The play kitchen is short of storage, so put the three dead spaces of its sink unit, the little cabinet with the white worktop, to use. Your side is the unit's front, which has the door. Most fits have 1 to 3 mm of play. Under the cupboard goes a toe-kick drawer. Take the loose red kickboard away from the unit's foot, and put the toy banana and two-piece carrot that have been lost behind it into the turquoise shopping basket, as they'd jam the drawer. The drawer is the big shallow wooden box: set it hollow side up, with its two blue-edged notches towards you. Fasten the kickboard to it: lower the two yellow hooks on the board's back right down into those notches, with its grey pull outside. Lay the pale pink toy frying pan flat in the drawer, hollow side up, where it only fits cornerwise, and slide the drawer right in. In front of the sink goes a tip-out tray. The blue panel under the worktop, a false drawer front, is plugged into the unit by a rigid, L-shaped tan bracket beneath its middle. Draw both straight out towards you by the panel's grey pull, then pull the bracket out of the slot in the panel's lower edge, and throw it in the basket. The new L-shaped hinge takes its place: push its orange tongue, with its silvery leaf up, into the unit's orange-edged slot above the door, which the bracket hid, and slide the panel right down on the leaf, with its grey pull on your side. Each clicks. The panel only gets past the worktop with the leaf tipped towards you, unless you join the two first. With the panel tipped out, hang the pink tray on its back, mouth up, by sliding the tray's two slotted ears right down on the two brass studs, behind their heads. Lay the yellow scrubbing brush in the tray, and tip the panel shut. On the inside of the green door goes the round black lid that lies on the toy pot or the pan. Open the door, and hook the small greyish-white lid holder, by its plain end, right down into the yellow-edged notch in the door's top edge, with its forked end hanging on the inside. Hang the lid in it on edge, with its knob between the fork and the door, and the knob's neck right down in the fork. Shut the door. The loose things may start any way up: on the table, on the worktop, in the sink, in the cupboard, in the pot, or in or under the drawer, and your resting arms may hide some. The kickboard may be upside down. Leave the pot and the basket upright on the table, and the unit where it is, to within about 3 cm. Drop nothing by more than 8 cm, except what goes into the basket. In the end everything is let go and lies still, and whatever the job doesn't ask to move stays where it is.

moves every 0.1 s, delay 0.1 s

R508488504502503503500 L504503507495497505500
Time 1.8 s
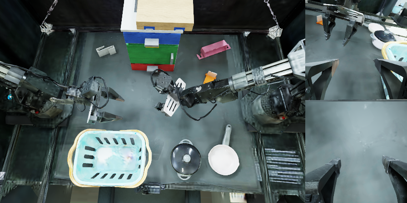C570 R504679317438575524544508589064 L473661301591539488504520598064

R516476508504507507500 L508506513490494509500
R520463510506508510500 L512504518490492511500
R520458510508507511500 L513503517492492511500
R518462509507506510500 L512502514493494509500
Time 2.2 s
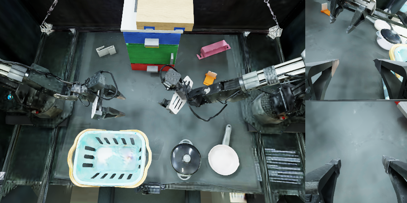C570 R509673320436569533552507585064 L474664305587548491493530595064

R518463509507507510500 L512500513494494509500
R520462510507508510500 L512500514496494509500
R522462511507509510500 L512499513496493509500
R522461511506509511500 L512500514495492509500
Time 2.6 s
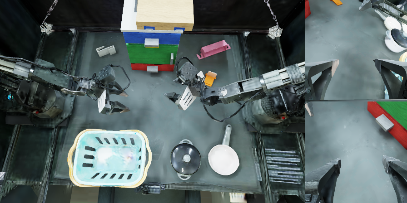C570 R516661324433559545559506581064 L477666310580559494481536591064

R522462511507509511500 L513499515495491509500
R522462511507509511500 L513499515495491509500
R522463511507508510500 L513499516496490510500
R522462511506509510500 L514499518497490510500
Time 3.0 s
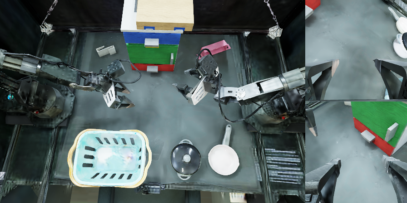C570 R524648327432546556567508574064 L480668314572569497465539585064

R517470509505507508500 L513498515499493508500
R517473508505507508500 L514499517499490509500
R517472508505507508500 L515500519499487511500
R512480506504505506500 L516500522502485512500
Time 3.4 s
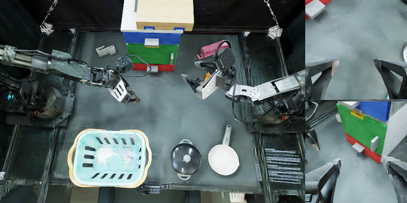C570 R531638331433536565572510568064 L484670319562579504449536578064

R505489503502502503500 L516500523504485512500
R501497501 L515499522506485511500
R499498500 L515500521508484510500
R499498500 L515499519509484508500
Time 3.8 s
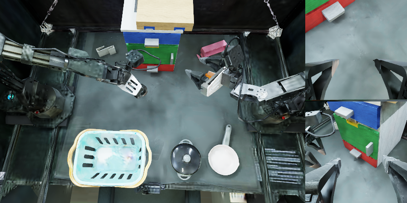C570 R533634332434532568574511566064 L487673328545587518428524565064

L516497518511485507500
L514497518512485506500
R499498500 L514496518514484504500
L514496517515484502500
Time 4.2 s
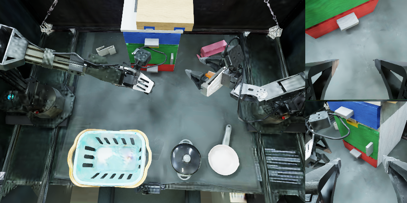C570 R533634332434532568574511566064 L491675335530588537414509550064

L514496516516485501500
L513494516516486500500
L513494515517486499500
L513493515518487497500
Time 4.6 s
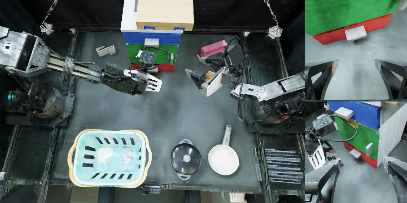C570 R533634332434532568574511566064 L494677341518580557405499531064

L513492514518487495500
L513492514518488494500
L513491513519488494500
L510490508513493495500
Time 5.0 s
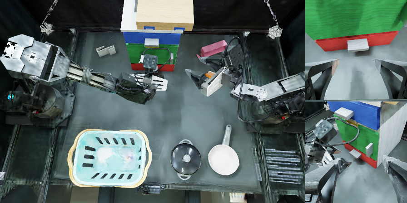C570 R533634332434532568574511566064 L497679347509566574401498514064

L509490506512494495500
L509489507512494494500
L508489506511495494500
L507490503507498496500
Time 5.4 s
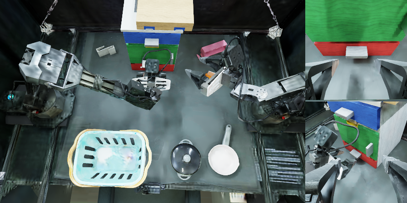C570 R533634332434532568574511566064 L499679350504555583400500504064

L505492500504500498500
L504494498
L504495498502500499500
L504495498
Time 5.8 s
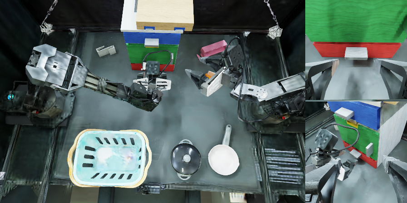C570 R533634332434532568574511566064 L499681351503552585400500503064

L504492498
L504491498
L505489498
L505489498
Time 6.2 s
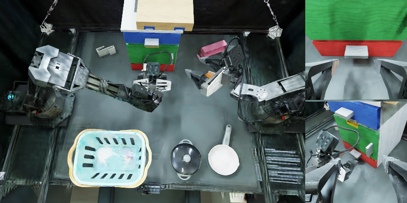C570 R533634332434532568574511566064 L499682351502552585400499503064

L504489498
L504489498
L504489498
L504489498
L504489498
L504490498
L503491499
L503491499
L503491500
L503492500
L502492500
L502492500
L502492500
L502492500
L502492500
L502492500
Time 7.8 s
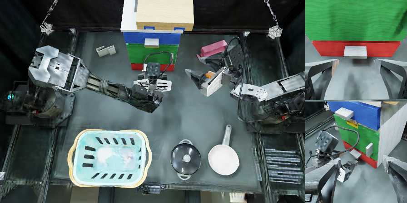C570 R533634332434532568574511566064 L499681351503551586400500503064

L502494499
L502496500
L501498499
hold
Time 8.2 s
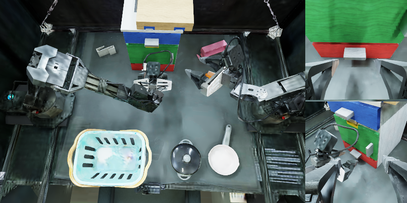C570 R533634332434532568574511566064 L500680351503551586400501503064

hold
L498507504
L495512508500500501500
L494514508
L494514512
L493515514
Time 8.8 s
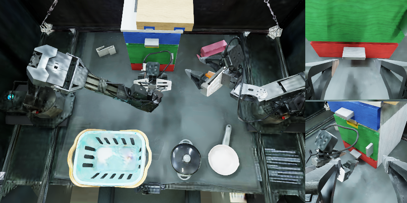C570 R533634332434532568574511566064 L500681351505551586400503504064

L493515515
L494514512
L494513510500500503500
L495513510500500503500
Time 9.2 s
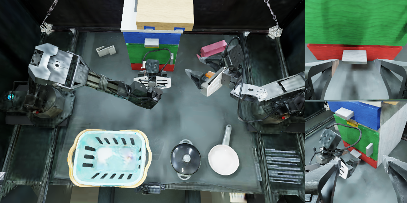C570 R533634332434532568574511566064 L500682355505551586400503504064

L495513512
L495513512500499503500
L494512510500499503500
L494511507500499503500
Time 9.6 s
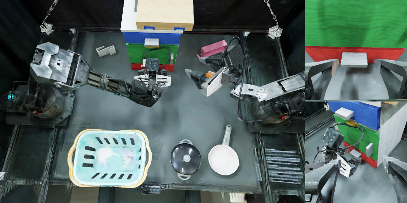C570 R533634332434532568574511566064 L500683357505551586400503504064

L495511505
L494510505500499503500
L495510504
L494510504500499503500
L494510504
L495510504
L495509504
L494510504500499503500
L494510504500499503500
L494510504500499503500
L495509504
L494510504500499503500
L495508504
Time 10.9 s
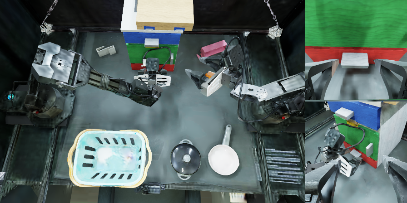C570 R533634332434532568574511566064 L500684358505551586400503504064

L496506503
L496506503
L496506503
L496506503
L496506503
L496506503
L496506503
L496506503
L496505503
L496505503
L496505503
L496505503
L496506503
L497505502
L498504500
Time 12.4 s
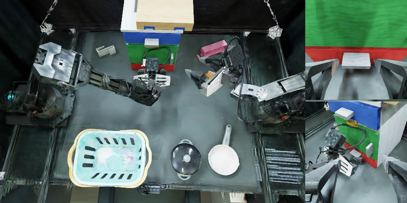C570 R533634332434532568574511566064 L499685358504551586400501503064

L499502500
hold
hold
hold
L500500500500500500460
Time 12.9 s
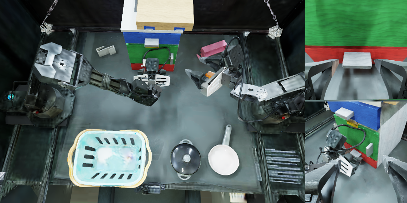C570 R533634332434532568574511566064 L499686359503551586400501503064

L500500500500500500460
L500500500499500500460
L500500500500500500460
L500500500500500500460
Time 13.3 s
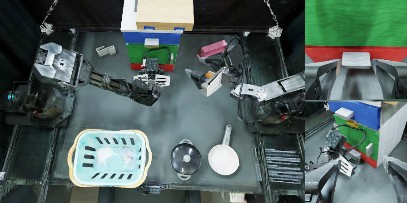C570 R533634332434532568574511566064 L499686359503551586400501503050

hold
L500499488
L499497477
L499497467
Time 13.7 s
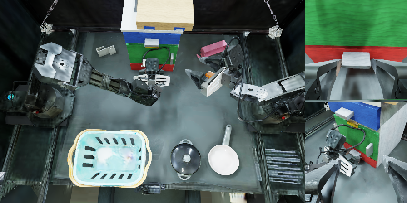C570 R533634332434532568574511566064 L498686358502551586400501502050

L501496460
L501487459498503501490
L501478460496503501490
L503479472497503499490
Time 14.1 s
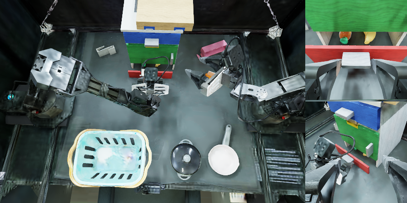C570 R533634332434532568574511566064 L496685347501551586400498502050

L499480478491504501490
L494482481485506504490
L490484481481508505490
L488487483480508505490
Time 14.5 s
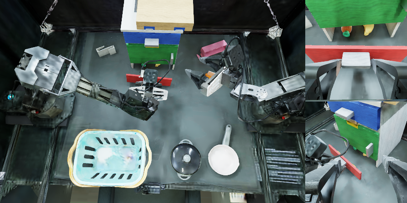C570 R533634332434532568574511566064 L494681339503562579401493509050

L486490485479507506490
L485491485479507506490
L486492485479507506490
L486493484480507506490
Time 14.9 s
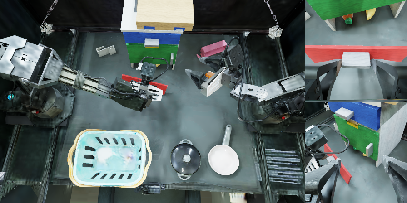C570 R533634332434532568574511566064 L489679333502579561403486521050

L485495484480507506490
L485496485480507506490
R496513503503502496500 L484497486479507506490
R491526506505503491500 L484498485479507506490
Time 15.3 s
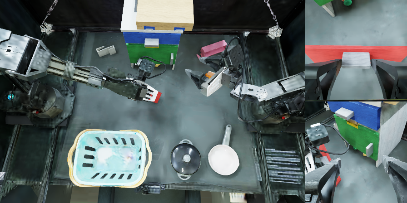C570 R533634332434532568574510566064 L482680328497592540408482535050

R487535509507503488500 L485498486481506505490
R486537512507504487500 L487498486482505505490
R489529513506504490500 L490497488486504503490
R489529513506505490500 L490498489487504503490
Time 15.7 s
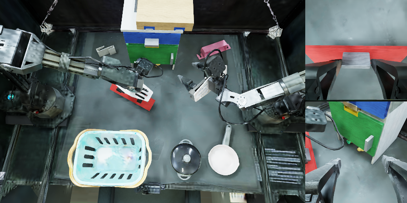C570 R528646333441536572576494565064 L477680323490598519413482546050

R488532514507505489500 L490498489486505504490
R489531514506505489500 L490498490487504504490
R490531514507505489500 L489498490486504504490
R489533515507505488500 L488498488485505505490
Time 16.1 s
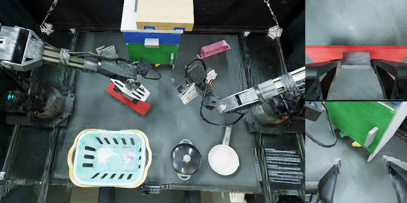C570 R524658337449538577577479561064 L472681320484599504417484554050

R490529513507505489500 L490498490487504504490
R490529514507505489500 L488500489485504505490
R489529514507505489500 L487501487484505506490
R493522513505504492500 L489502490487504505490
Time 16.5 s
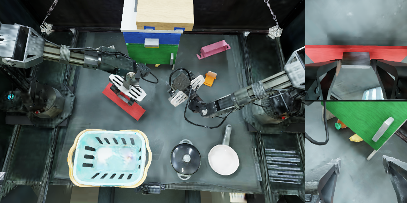C570 R519669340458538582575463556064 L467681316477597489422489562050

R494518512505504493500 L489502490487504505490
R495517511505504493500 L488502488486504506490
R495515510504504494500 L488503489487504506490
R498508508502504497500 L488504489487504506490
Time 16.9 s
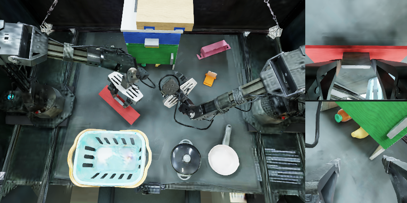C570 R516678342464537585572453551064 L463681313470592476427494568050

R501502507501503499500 L490503490488504505490
R502499506 L491503491489503504490
R503499506 L495505494493501503490
R503499506 L497507496496500502490
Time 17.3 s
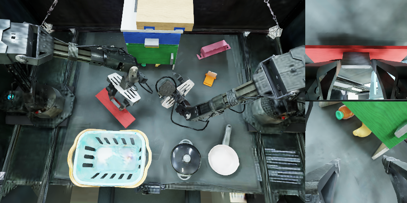C570 R515680342465537586571450550064 L459682311463587466430498572050

R502498506 L499508496
R501498505 L500509497497500500490
R501498505 L500508497
R502497506 L501505497
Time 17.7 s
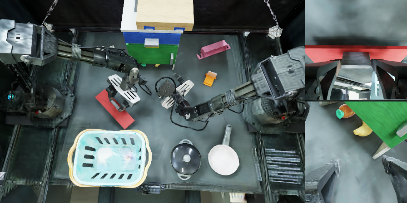C570 R515681342466537586571450550064 L458684310461585464431499572050

R502496506 L501502498
R503496505 L501501498
R503496505 L501501498
R503497504 L502501497
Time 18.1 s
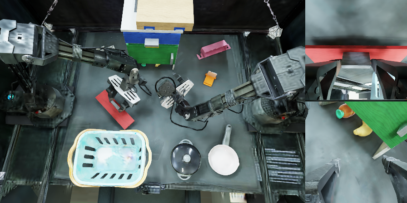C570 R515681343466537586571450549064 L458685310461585464431499572050

R502497503 L501501498
R502496503 L501501498
R502497503 L501501498
R502497503 L501501498
R502497503 L501501498
R502497503 L501500498
R502497503
R502497503
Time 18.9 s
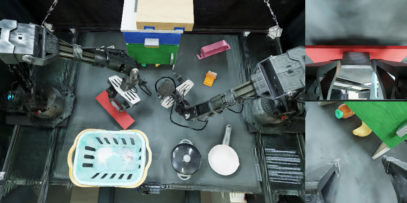C570 R515681343466537587571450549064 L458685310462585463431500572050

R501497502
R500497501
R500497500
R501497500
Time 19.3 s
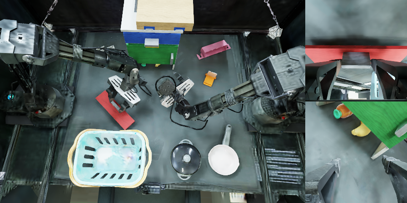C570 R516681344467537587572450548064 L458685310462585463431500572050

R500497500
R500497500
R500497500
R500497500
R500497500
R500498500
hold
L501501500
L501503500
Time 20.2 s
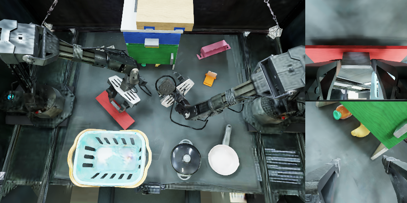C570 R516680344467537587572450548064 L458685310462585463430500572050

L500505500
L500505500
L499505500
L499505500
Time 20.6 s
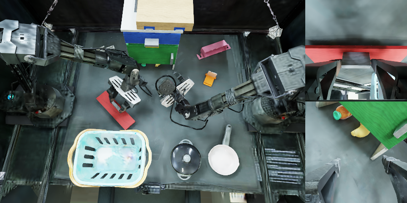C570 R516680344467537587572450548064 L459687310462585463431500572050

L499505499
L498505499
L498504499
L500500500
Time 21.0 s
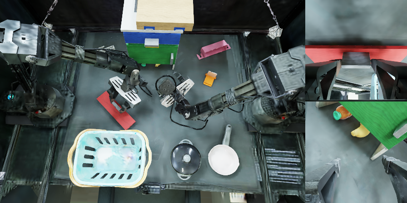C570 R516680344467537587572450548064 L459687310462585463431500572050

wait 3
L500501500500500500515
L500501500500500500515
L501500500500500500513
hold
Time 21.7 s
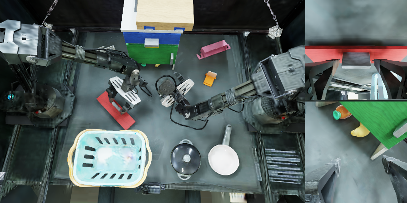C570 R516680344467537587572450548064 L459688310462585463431500572062

hold
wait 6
L503491504
L507482508
L510476511
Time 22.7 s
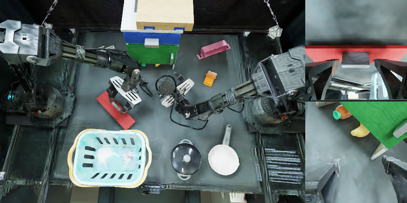C570 R516680344467537587572450548064 L460686310461584463431500572063

L510474512
L507481508
L504489505
L503494503
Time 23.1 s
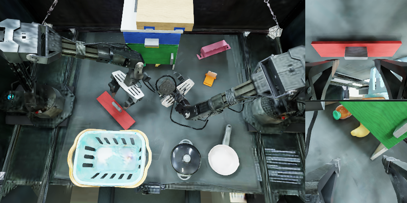C570 R516680344467537587572450548064 L462680313460584462431500573063

L502495502
L501495502
L501496501
L501496501
L501496501
L501496501
L501496501
L501496501
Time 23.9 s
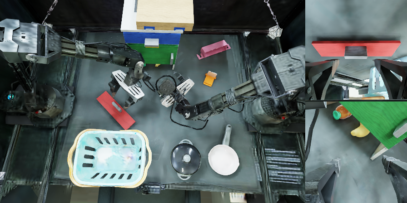C570 R516680344467537587572450548064 L462680313461584463431500572063

L500498501
hold
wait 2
R497503506501505505500 L490491501500498498500
R494506511502510510500 L480483500499497498500
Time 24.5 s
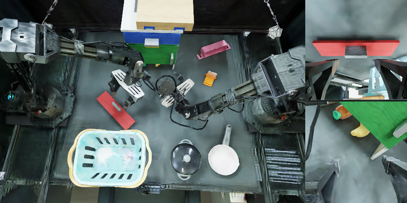C570 R516680344467536587573451548064 L462679313462585463431500572063

R491509516503514513500 L473477500498497497500
R490511516504515514500 L469477499498497498500
R490511517504516515500 L470479498498497498500
R490511517504516515500 L472481498498498498500
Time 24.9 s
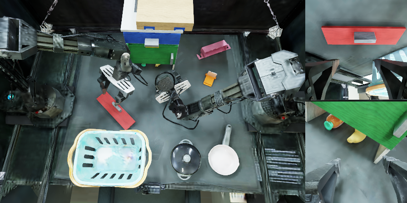C570 R513682349476528593587464533064 L454671314467586461427504569063

R493508511503510509500 L481489498
R494508511502510509495 L490497499
R492509512503512512495 L495502498
R493507510502509509500 L497502498
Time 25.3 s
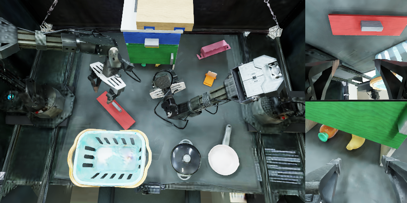C570 R510684353486522597596477519061 L449666314470586460426506567063

R494507509502509508500 L498502499
R494507509502509508500 L498503499
R494508509502509508500 L498503499
R496506507501507506500 L498503499
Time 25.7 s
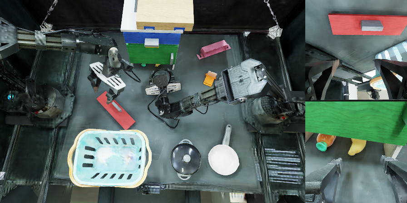C570 R508686357495518598599489507060 L449666314470586460426506567063

R497506505501505504500 L498503499
R496507505502505504500 L498503499
R496508505502505504500 L498502499
R497508506501506504500 L498502499
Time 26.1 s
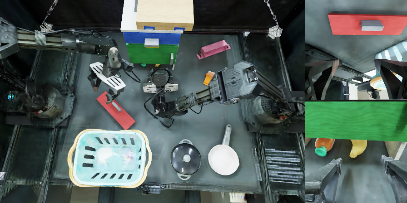C570 R507687359501516599600495500060 L449666314470586459427506568063

R498508505501505504500 L499502499
R498506503501503502500
R499504501
R499503500
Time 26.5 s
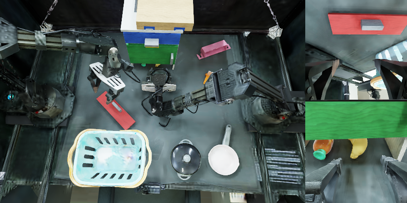C570 R506689360505515599600499495060 L448667313470586459427506568063

R499502500
R499502500
R499502500
R499502500
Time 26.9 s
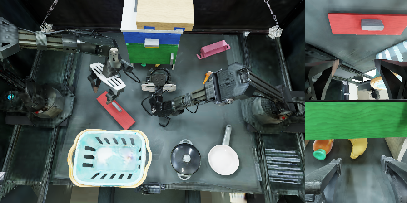C570 R506689360505515599600499495060 L448667313469586459427506568063

R499502500
R500502500
R500502500
hold
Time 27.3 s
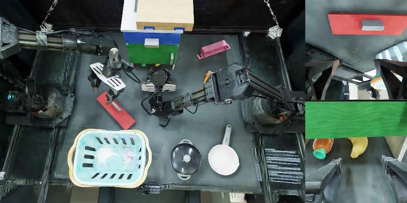C570 R506689360505515599600499495060 L448667313469586459427506568063

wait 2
R500501506
R501502513
R501503518
R501502520
